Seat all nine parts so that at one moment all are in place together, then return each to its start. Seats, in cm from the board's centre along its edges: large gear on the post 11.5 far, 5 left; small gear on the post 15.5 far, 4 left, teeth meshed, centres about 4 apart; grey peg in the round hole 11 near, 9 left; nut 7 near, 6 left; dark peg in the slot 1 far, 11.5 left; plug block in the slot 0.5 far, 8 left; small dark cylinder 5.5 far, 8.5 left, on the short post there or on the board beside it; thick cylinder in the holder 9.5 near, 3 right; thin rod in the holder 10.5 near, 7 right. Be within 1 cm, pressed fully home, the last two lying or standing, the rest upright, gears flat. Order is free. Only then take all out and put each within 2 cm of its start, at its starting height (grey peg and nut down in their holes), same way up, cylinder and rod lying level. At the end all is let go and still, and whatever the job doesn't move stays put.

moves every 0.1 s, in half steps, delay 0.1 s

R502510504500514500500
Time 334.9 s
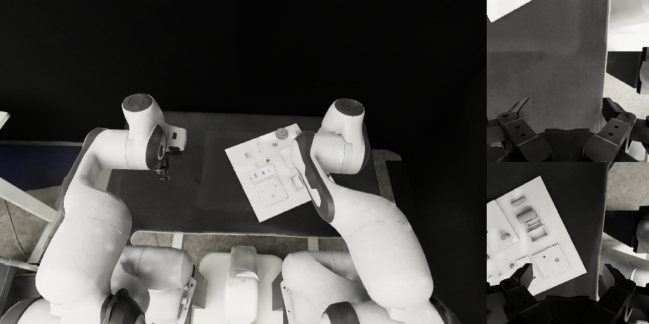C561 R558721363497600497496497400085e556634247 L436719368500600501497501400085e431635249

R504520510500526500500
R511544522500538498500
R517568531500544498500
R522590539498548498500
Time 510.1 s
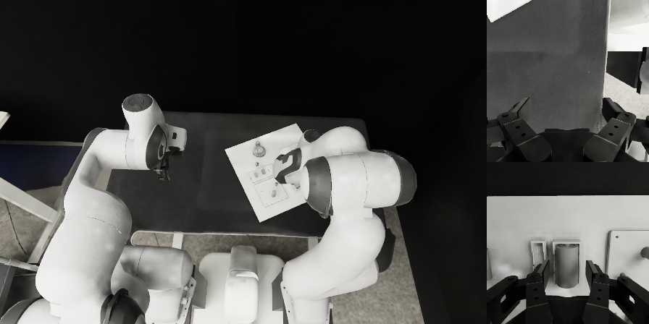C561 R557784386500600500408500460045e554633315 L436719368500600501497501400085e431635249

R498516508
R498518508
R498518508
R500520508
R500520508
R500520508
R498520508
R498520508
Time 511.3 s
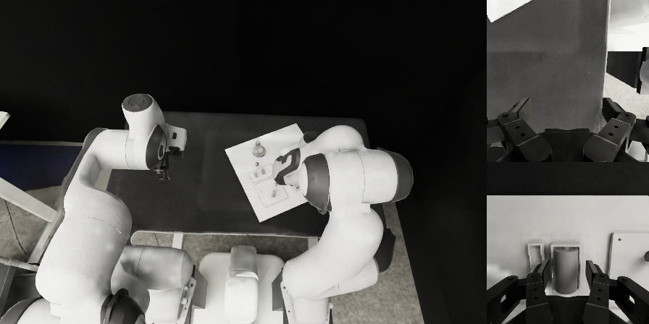C561 R557787386500600500408500460045e554634318 L436719368500600501497501400085e431635249

R500504510
R500502506
hold
hold
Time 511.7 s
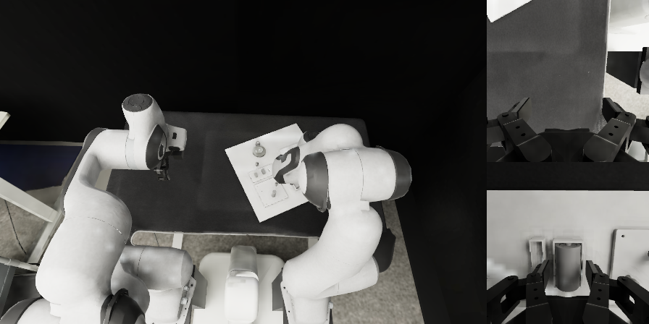C561 R557787388500600500409500460045e554635319 L436719368500600501497501400085e431635249

hold
hold
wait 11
R500498498500500500460
R500498498500500500460
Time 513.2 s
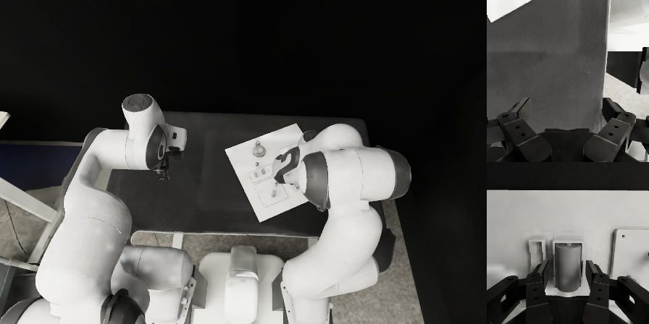C561 R557787388500600500409500459037e554635319 L436719368500600501497501400085e431635249

R500498498500500500460
R500500498500500500470
R500500498500500500470
R500500498500500500470
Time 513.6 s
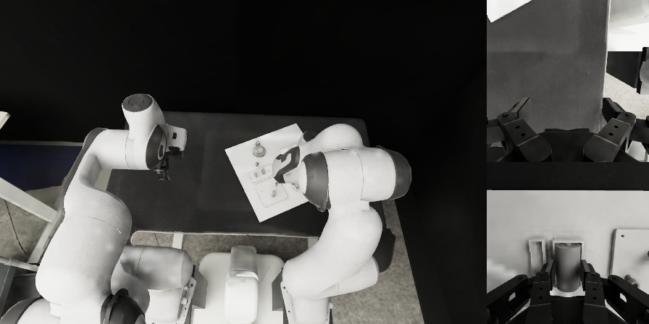C561 R557787388500600500409500459030e554634319 L436719368500600501497501400085e431635249

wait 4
R500480500
R500462500
R500432502
R502406502
R510416506
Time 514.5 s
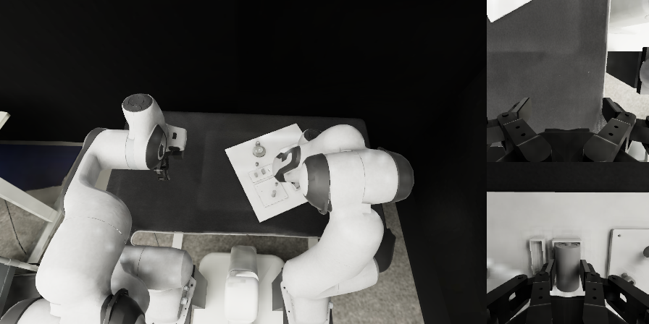C561 R556783387499600498409498459030e555633315 L436719368500600501497501400085e431635249

R520436509504502498490
R571468529504506496490
R618496547502508496490
R618530545500506496490
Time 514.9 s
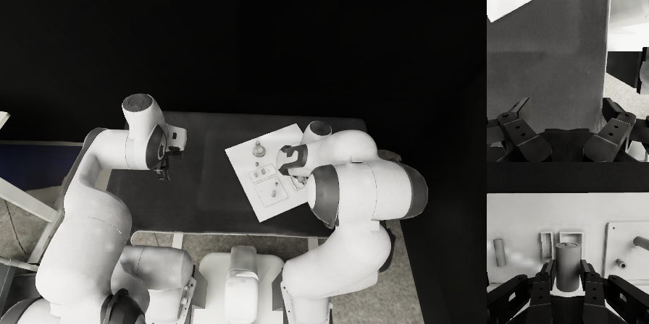C561 R564775390498600501408499462030e557631311 L436719368500600501497501400085e431635249

R598556544498506496490
R554566536496504496490
R519566531
R501552528
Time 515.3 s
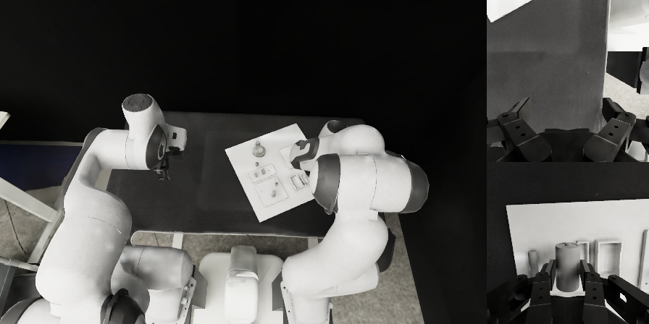C561 R574781392499600499407499464030e559633316 L436719368500600501497501400085e431635249

R497536526
R499522524
R501514524
R503510524
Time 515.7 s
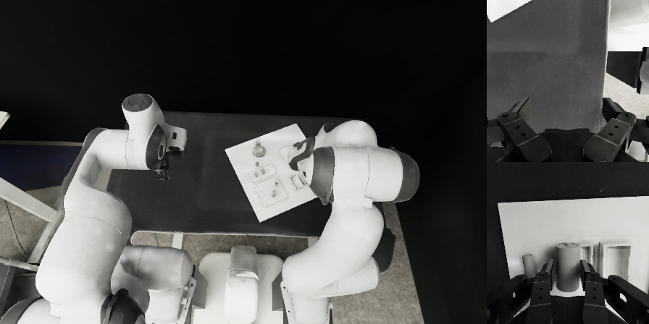C561 R574785392499600498407499464030e558635321 L436719368500600501497501400085e431635249

R503512522
R503514522
R503514522
R503514522
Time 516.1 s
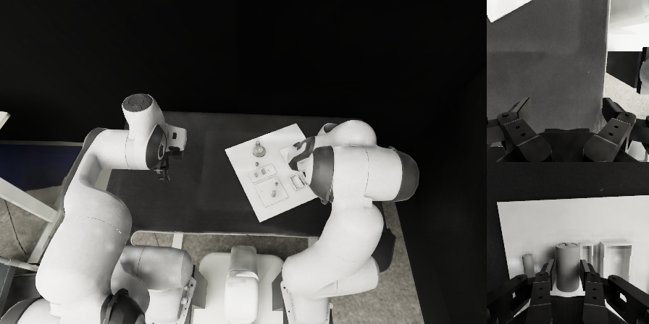C561 R574786393499600498407499464030e558636321 L436719368500600501497501400085e431635249

R503514522
R503514522
R503512522
R503512522
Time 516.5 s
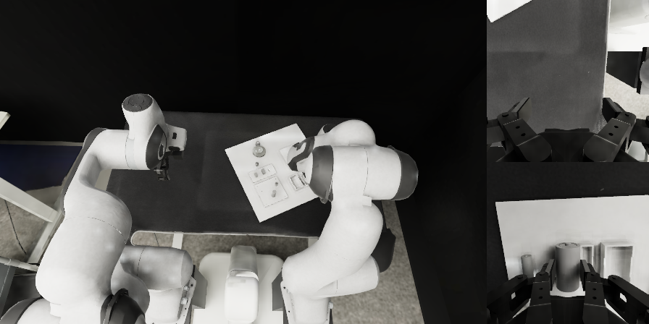C561 R573786393499600498407499464030e558636322 L436719368500600501497501400085e431635249

R503512522
R503510522
R503510520
R503508514
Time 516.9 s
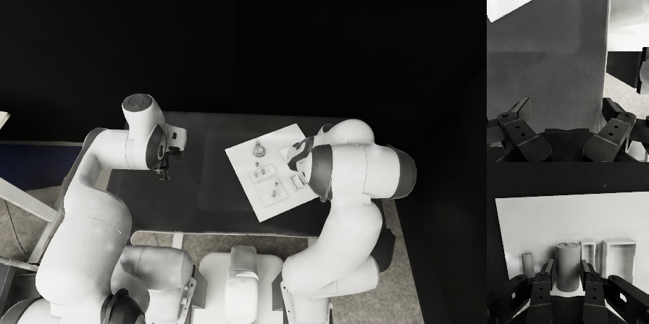C561 R574787394500600499407500464030e558637323 L436719368500600501497501400085e431635249

R502506508
hold
hold
R500502496
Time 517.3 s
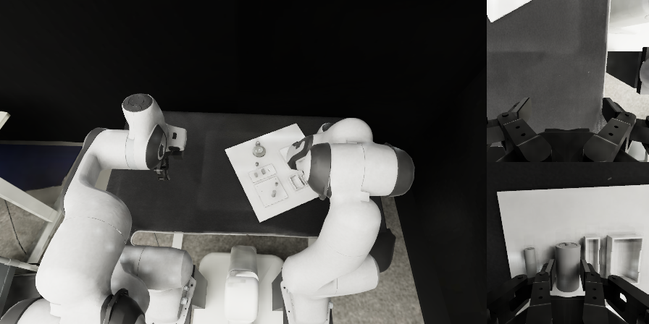C561 R574788396500600500407500464030e558638324 L436719368500600501497501400085e431635249

R500502496
R500502496
R500502496
R500502496
R500502496
R500502496
R500502496
R500502496
R500502496
R500502496500500500519
R500502496500500500519
R500502496500500500519
R500502496500500500513
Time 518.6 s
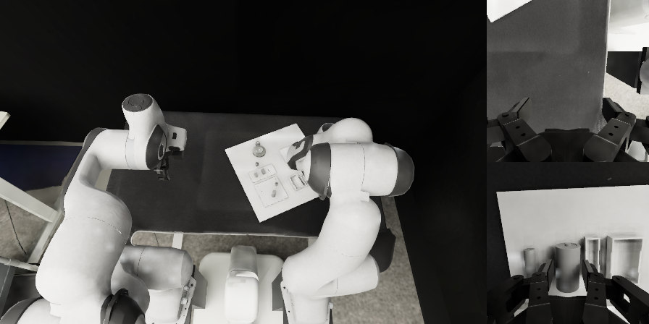C561 R574789395500600499407500464049e558638325 L436719368500600501497501400085e431635249

R500496500
R498490502
R498488502
R498488502
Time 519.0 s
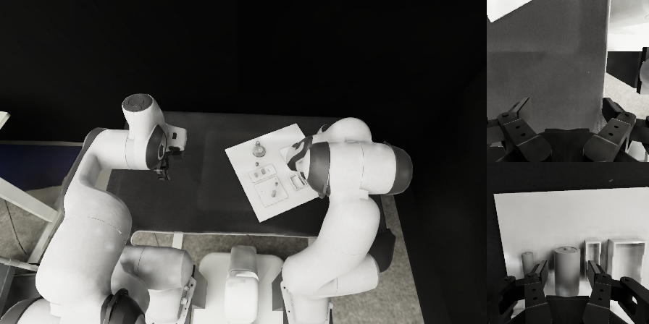C561 R574789395500600499407500464049e558638326 L436719368500600501497501400085e431635249

R498488502
R498488500
R498490500
R498472498
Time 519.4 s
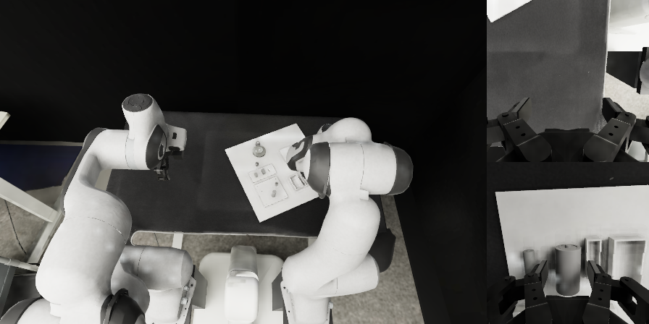C561 R574789396500600500407500464049e558638325 L436719368500600501497501400085e431635249

R498458494
R494428490
R491404484
R464416466498498498500
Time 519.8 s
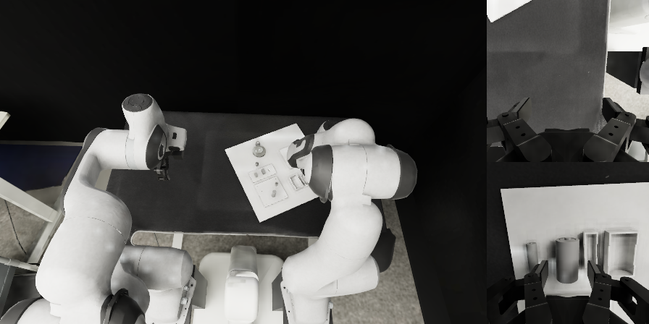C561 R573781397499600500407499463049e558635319 L436719368500600501497501400085e431635249

R436438447
R390470419498498496500
R357492400
R339502391
